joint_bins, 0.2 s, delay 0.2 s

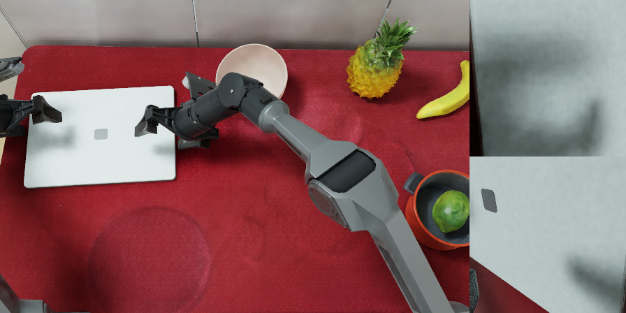R joints 38 152 -124 47 50 6, 390 158 47, -5 70 -71, 5 -71 -71, 99. L joints 32 134 -89 -38 59 46, 422 412 41, 22 -46 -86, 6 -87 48, 100. Camera -10 11 961, 37 0 -93, 1 -100 0

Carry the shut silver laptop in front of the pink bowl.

128 129 128 129 127 127 255 128 129 128 128 127 129 255
